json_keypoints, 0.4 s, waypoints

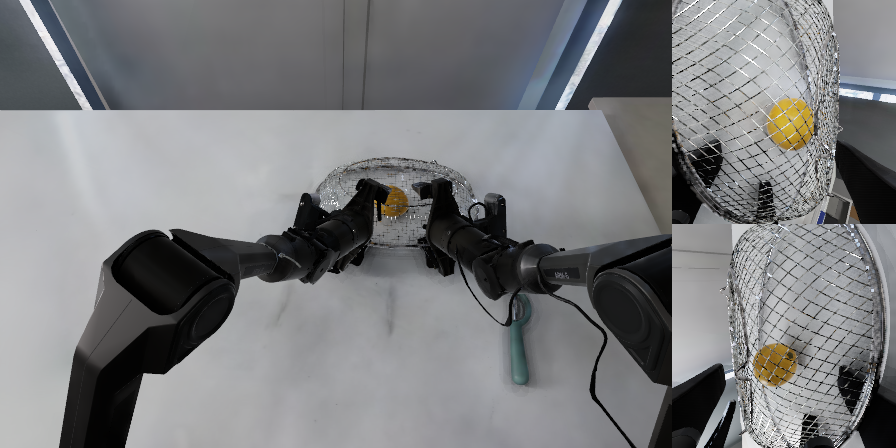R 458 -114 58, 78 32 -53, -51 -16 -84, 100. L 459 -27 53, 70 -48 -53, 44 -30 85, 99. Camera -22 32 714, 57 1 -82, 1 -100 0
{"right": {"points": [364.3, -152.2, 122.1, 488.8, -104.3, 108.5, 427.7, -123.5, 7.5]}, "left": {"points": [375.1, 30.5, 116.9, 485.5, -44.2, 103.6, 432.8, -9.0, 2.6]}}

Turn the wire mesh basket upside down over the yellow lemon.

{"right": {"points": [340.8, -158.5, 122.3, 464.0, -107.1, 110.2, 405.8, -130.4, 8.5]}, "left": {"points": [355.2, 43.3, 119.3, 464.8, -32.8, 106.2, 412.8, 3.2, 5.1]}}
